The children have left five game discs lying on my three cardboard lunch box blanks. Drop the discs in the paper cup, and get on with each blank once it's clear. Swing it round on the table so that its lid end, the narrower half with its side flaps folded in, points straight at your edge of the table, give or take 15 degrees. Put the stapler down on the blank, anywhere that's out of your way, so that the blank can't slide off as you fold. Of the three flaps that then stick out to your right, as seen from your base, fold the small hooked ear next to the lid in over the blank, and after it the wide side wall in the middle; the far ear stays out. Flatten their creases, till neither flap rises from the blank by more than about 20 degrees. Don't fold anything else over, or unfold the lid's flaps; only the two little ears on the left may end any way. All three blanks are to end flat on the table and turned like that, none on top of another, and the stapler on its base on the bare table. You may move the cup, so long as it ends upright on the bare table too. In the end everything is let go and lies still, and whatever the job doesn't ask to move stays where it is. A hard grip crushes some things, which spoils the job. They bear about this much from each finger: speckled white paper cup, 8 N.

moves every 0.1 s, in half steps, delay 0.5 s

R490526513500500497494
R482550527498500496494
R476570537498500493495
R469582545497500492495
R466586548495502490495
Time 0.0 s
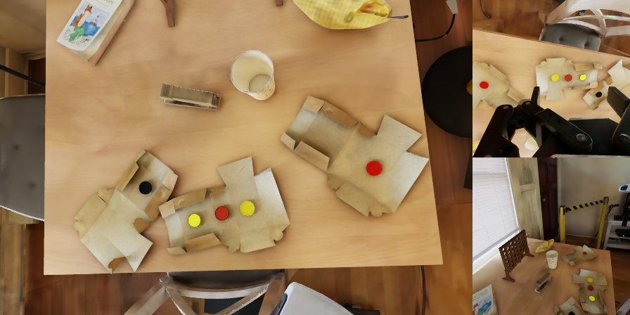C574 R478632220479598507406482472088e455549102

R469584548497502492495
R469584548496502493494
R470584549496502493494
R469580548497504494500
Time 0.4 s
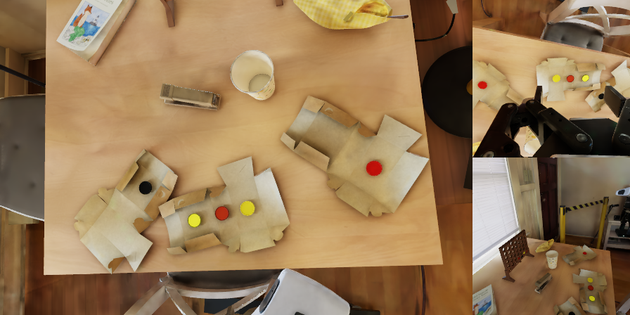C574 R476639223482598507405485471082e455547106

R469582550498504493494
R467584549497504492494
R469582548497502492500
R469584548496502493495
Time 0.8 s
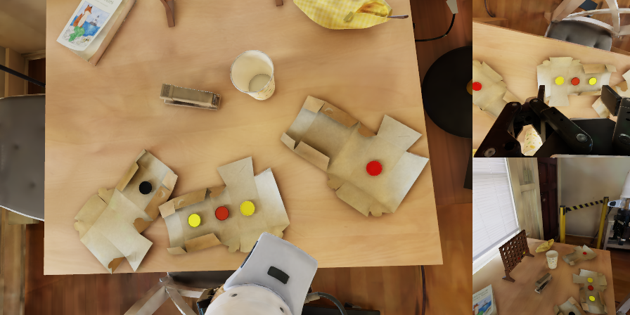C574 R471652229486599505405488471071e456544117

R469586550497502494495
R470582552497502494500
R472582553497504492494
R472584556497504492494
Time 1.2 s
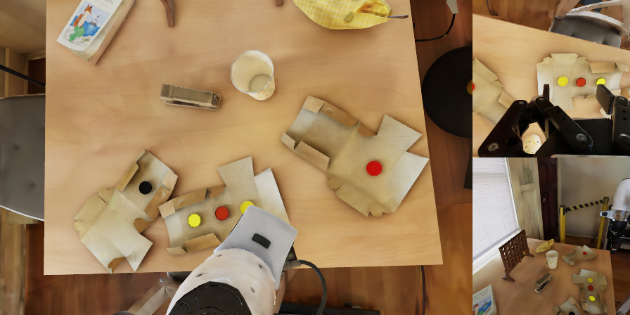C574 R468662235490599504404492472065e456541129

R472582556497502492495
R475588553498502493500
R477590550497502494500
R481588543497504494500
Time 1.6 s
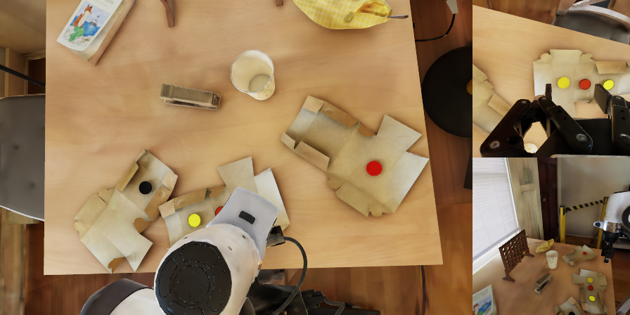C574 R463676241494600502404495471059e454540146

R488566536
R491558530
R494548524
R495542520
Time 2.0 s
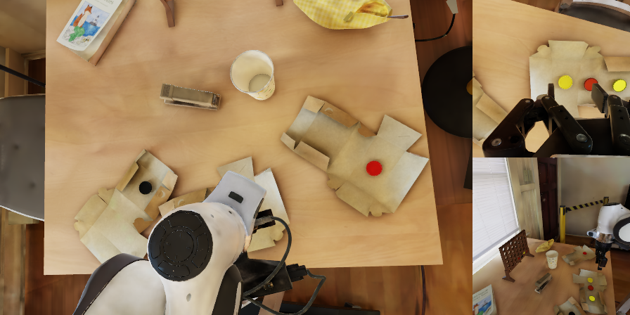C574 R459688246498600501404498471054e451543161

R495538517
R496532516
R498528514
R499524513
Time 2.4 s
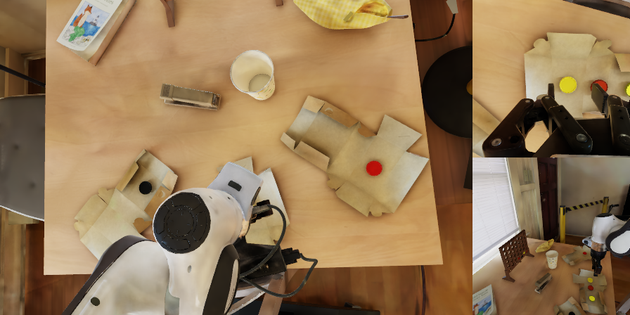C574 R458698249500600499404500472054e448546172

R499522513
R499522513
R500520511
R502514513
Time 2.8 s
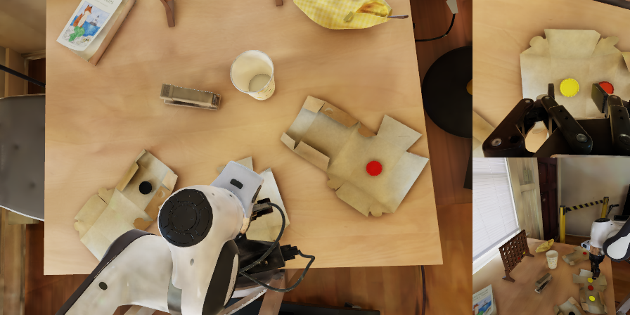C574 R457703250500600499404500473054e447549178

R503508511
R503504511
R505500510
R503500508
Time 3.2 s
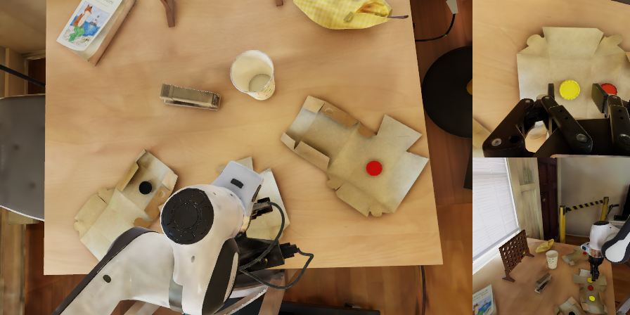C574 R456706250500600499404500473054e447550180

R503500508
R503500508
R503500506
hold
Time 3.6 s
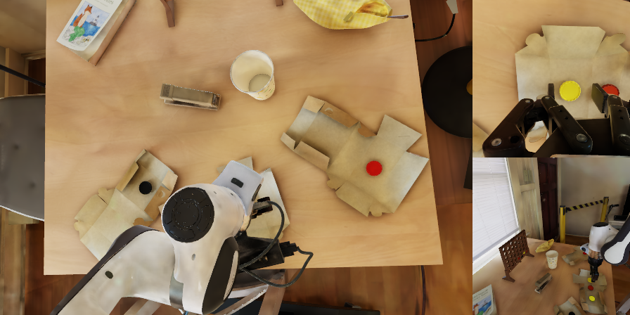C574 R456707250501600499404500473054e446551182

hold
hold
hold
hold
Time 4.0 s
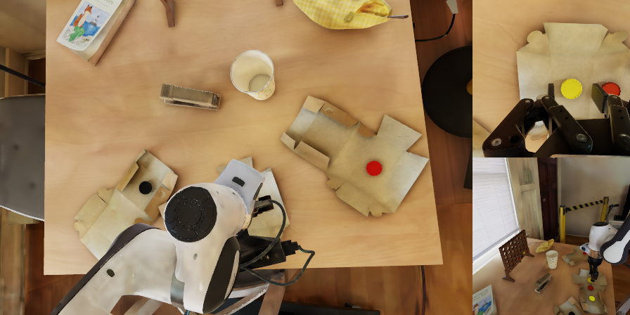C574 R457707251500600500404500473054e447551182

R500510500
R499518501
R499518501
R499520501
R500520503
R500518503
R500518503
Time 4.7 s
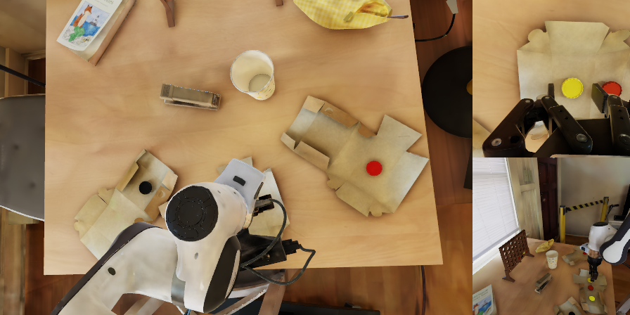C574 R457708252500600500404500473054e447552183

R500520503
R499520504
R500514503
R500510503
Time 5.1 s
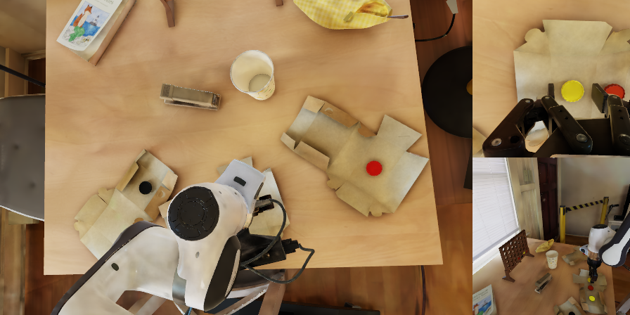C574 R456711252500600500404500473054e447553185

R500508503
R500508503
R500508503
R500508503
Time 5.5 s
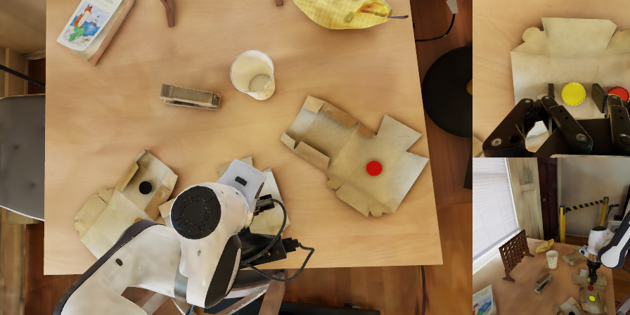C574 R456713252500600500404500473054e446554187

R501508501
R501508501
R501508501499498499460
R501508501500498497460
R501508501499498499460
R504508496499500499460
R507510493499500499469
R507510493497500497470
R508510491497500497470
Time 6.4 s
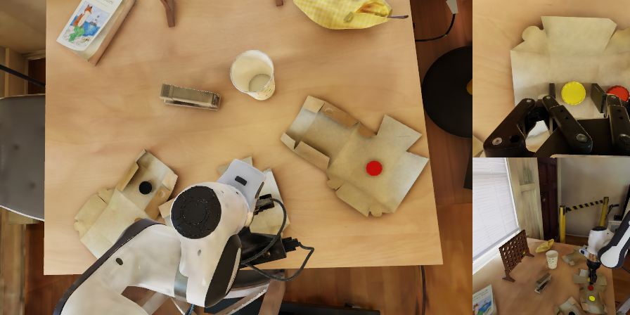C574 R456712252499600500404500473046e447555187

R507510493499500499470
R507510493
R507510493
R507510493
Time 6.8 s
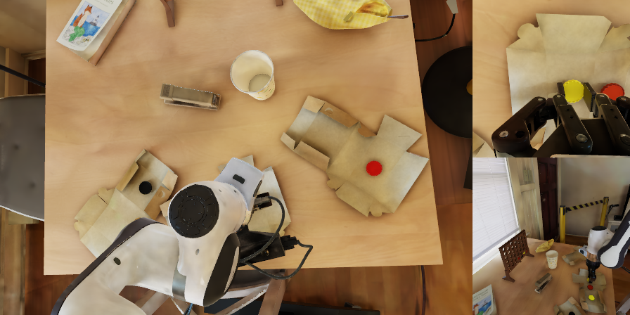C574 R455712253499600501404500472031e447554186

R507510493
R507476493
R507440493
R509406503
R505374510
R501368542
R500374572
R504400583
R508426585494502497490
R511446582493502496490
R510468556493502496490
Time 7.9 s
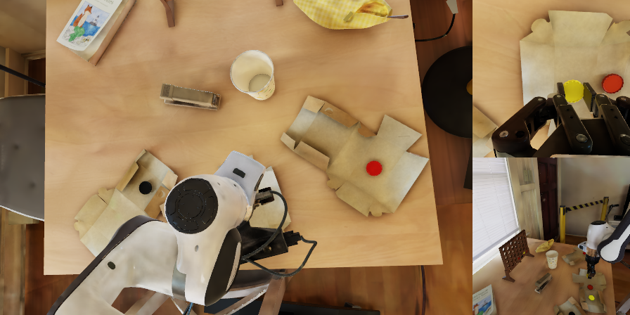C574 R457701257500600502404500471031e447551181

R511472558493502496490
R514470563493502496490
R515462575493502496490
R514466558493502496490
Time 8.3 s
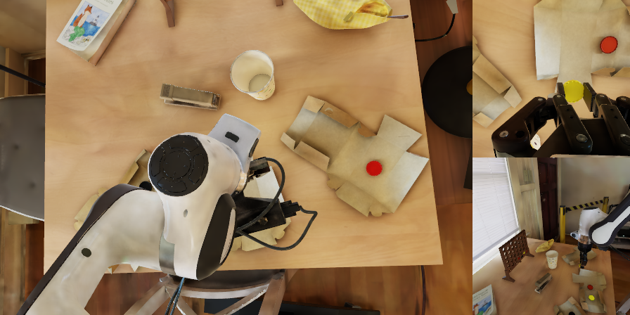C574 R458688271498600503404499471031e448549178

R516468562494502497490
R517470569494502497490
R518468580494502497490
R513474562494502497490
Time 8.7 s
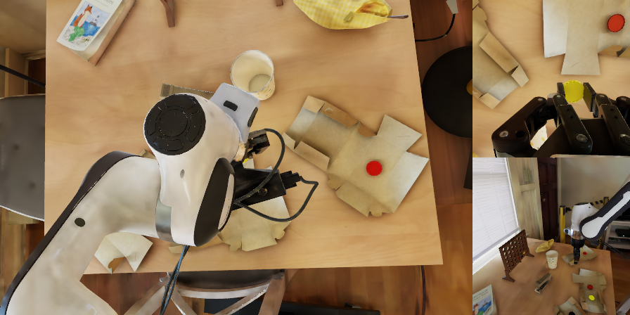C574 R458684281499600502405499470031e447552182

R513484568494502497490
R512494575494502497490
R512496580493502499490
R510498568494502500490
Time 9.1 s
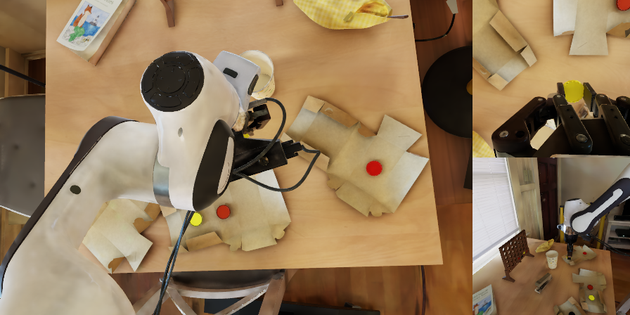C574 R460681290499600502405500470031e447554187

R507500562
R504500554
R501498548
R500496541
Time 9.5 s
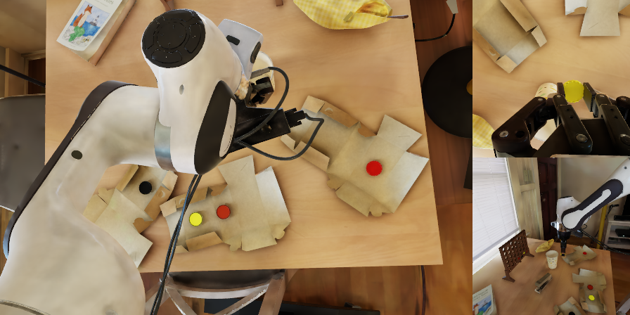C574 R462679300500600502405501470031e447559193

R500494535
R499492527
R498490523
R498490520
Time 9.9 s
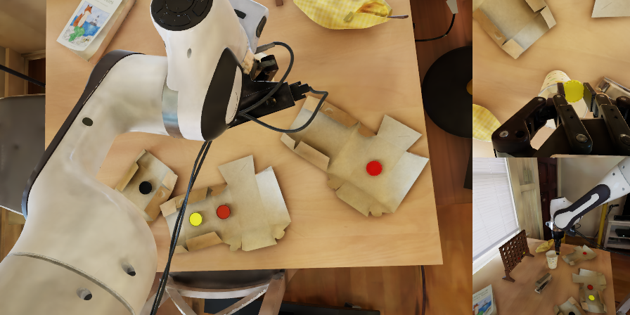C574 R464681311501600502404501471031e447567201

R498490517
R498490517
R497490511
R496488504
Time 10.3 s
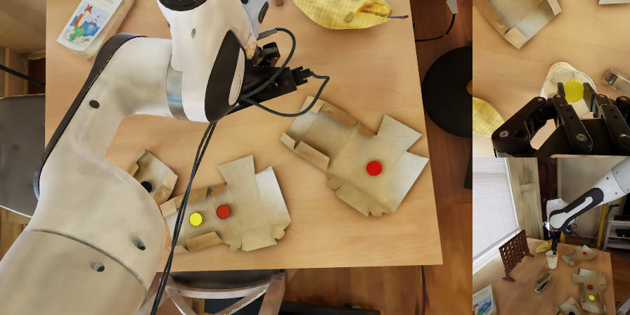C574 R464682316501600502404501471031e448571204

R494486500
R494484497
R493484496
R494484494
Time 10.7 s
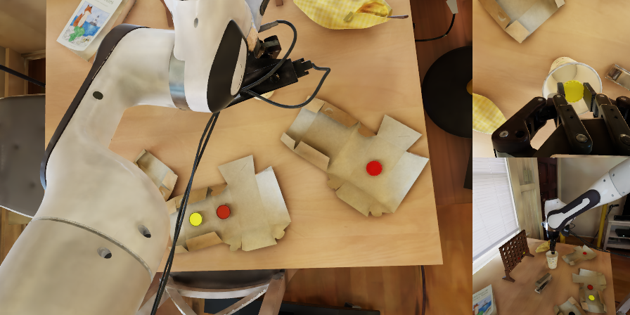C574 R465682319501600502404501471031e448573206

R496486496
R497490497
R498494496
hold
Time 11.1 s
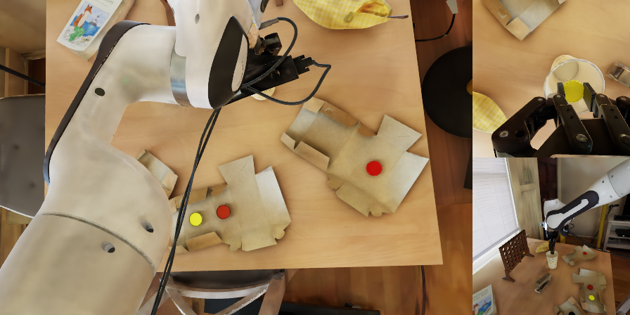C574 R465682319500600501404501471031e448574207

hold
hold
R500500497500500500519
R500500497500500500519
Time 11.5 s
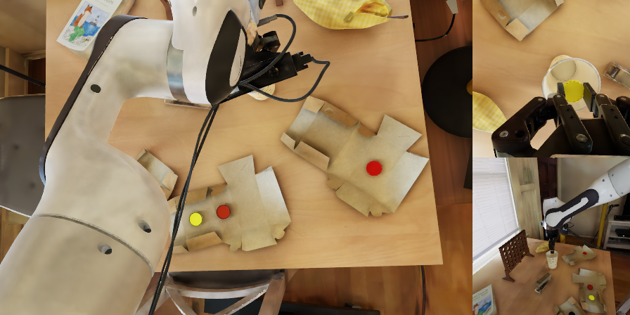C574 R464681319500600500405500470031e448574207

R500500497500500500519
R500500497500500500512
hold
hold
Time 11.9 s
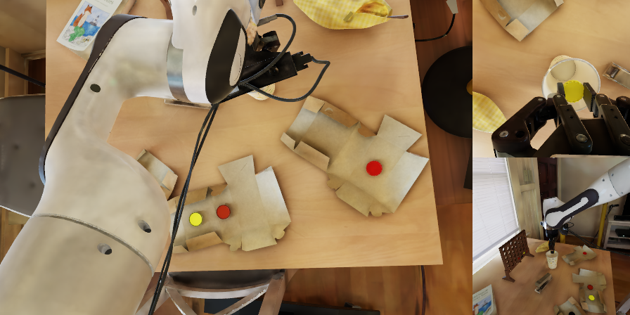C574 R464681319500600500405500470031e448574207

hold
hold
hold
hold
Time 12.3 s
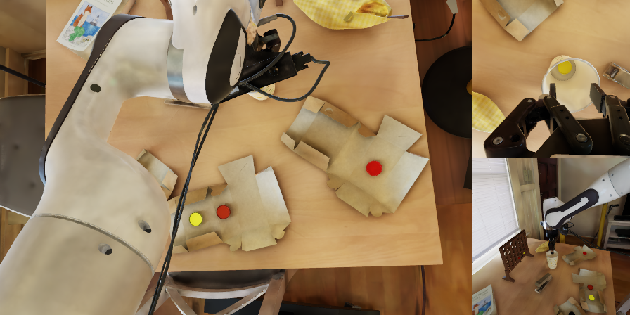C574 R464681319500600500404500470050e448574207

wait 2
R485496472
R472492446
R461488425
R466488434
R464488427
R464492422504502496500
R462496415504502493500
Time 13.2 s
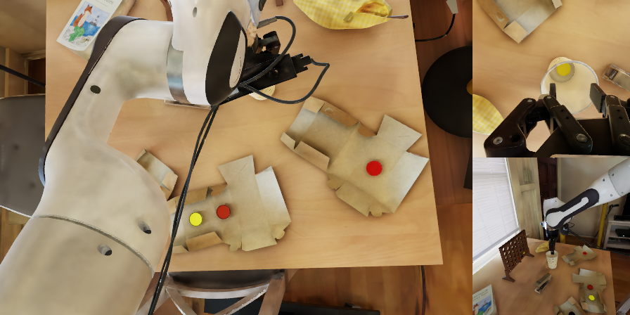C574 R463681317499600499405499470050e448573206

R473496430504500493500
R471500429506500494500
R473504427506500494500
R471510420506500494500
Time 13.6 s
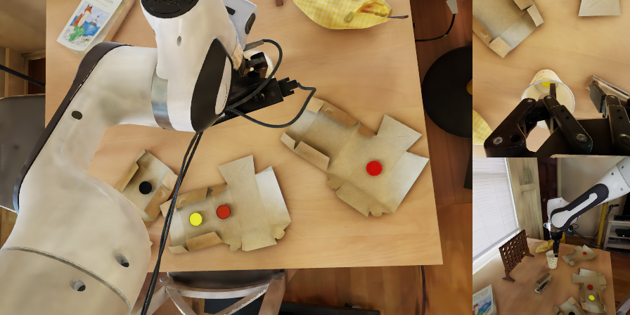C574 R457680307497600498405497470050e447566200

R477508437506500494500
R473508436506500494500
R471510434506500494500
R467512427506502494500
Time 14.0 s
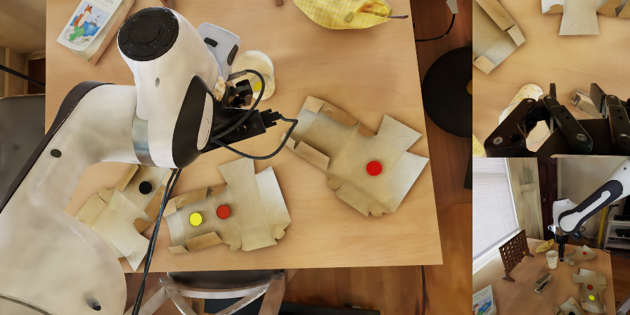C574 R450681295498600498405497470050e445558192

R474508443506502497500
R473508441506500497500
R473508438507500496500
R468510432507500496500
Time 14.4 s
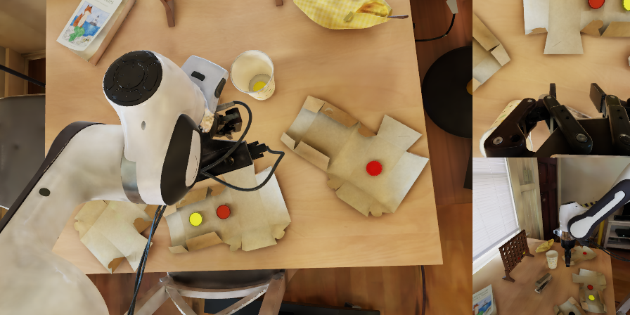C574 R446683285498600497405498470050e444554186

R473506447507500496500
R470506444507500498500
R469506443507502498500
R466510434507502498500
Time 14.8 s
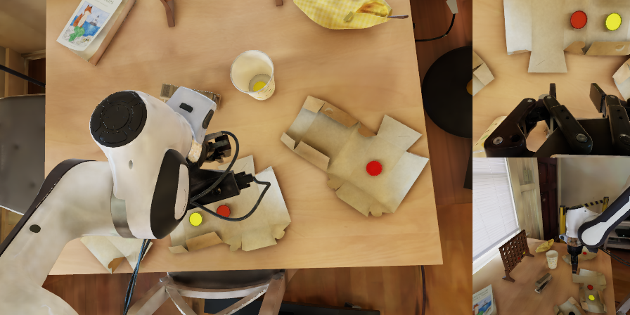C574 R440687273499600497405498470050e443550180

R473506450506500497500
R472514451508500497500
R470524453508500497500
R470532450507502498500
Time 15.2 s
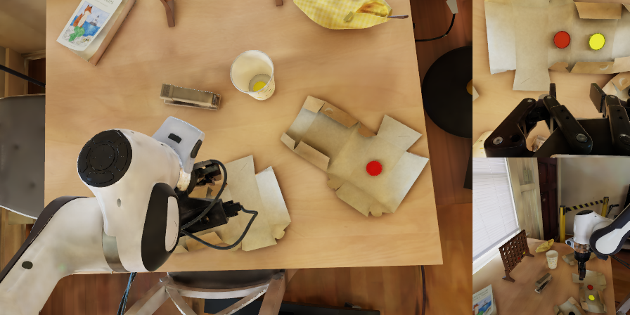C574 R436689264499600497405498470050e443548175

R475528462507500498500
R484532482507500498500
R490534499507502498500
R495538509506502500500
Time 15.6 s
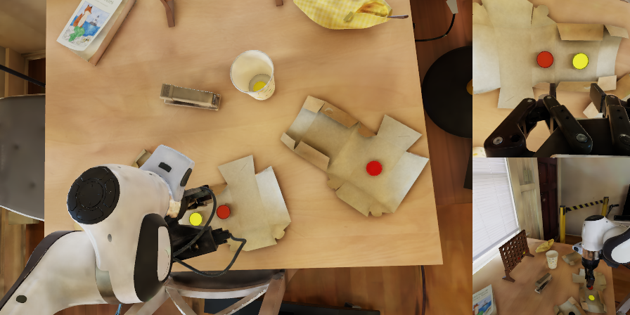C574 R430693252499600497405499470050e442546171

R495540514
R495538517
R495534520
R496530521
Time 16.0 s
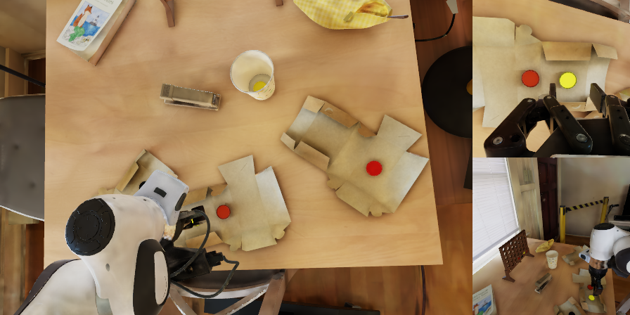C574 R427698245500600497405499470050e441546171

R498526523
R498526523
R498526523
R499520524
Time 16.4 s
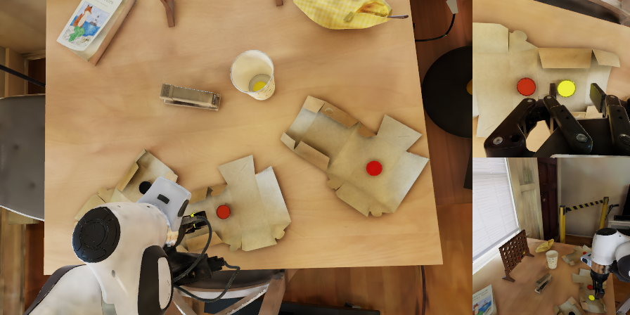C574 R426702243500600498404499470050e440547173

R501516525
R502510527
R502506527
R501504528
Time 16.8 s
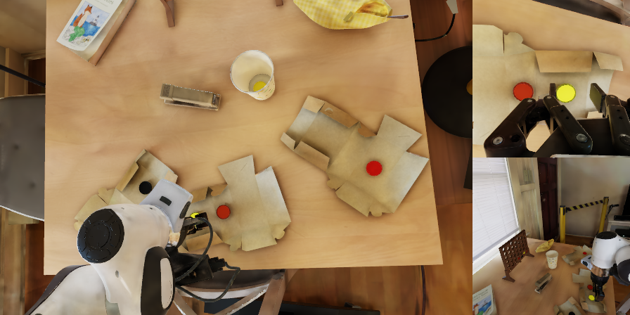C574 R426706242500600498404499471050e438549176

R501504528
R502506524
R502506518
R503506511
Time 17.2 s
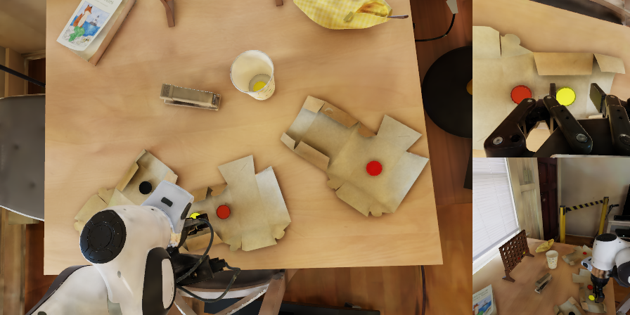C574 R426707242500600498404499471050e438549177

R504502507
R503500503
hold
hold
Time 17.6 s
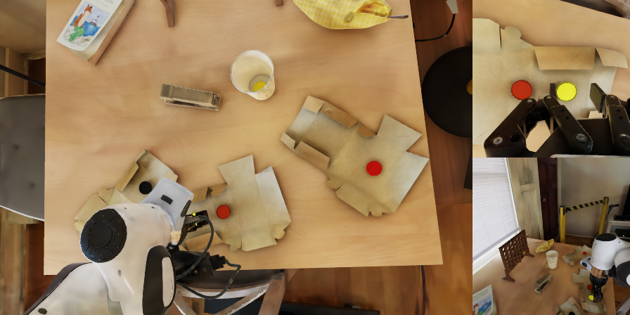C574 R426707244500600500404499471050e438550178

R501498499
hold
hold
hold
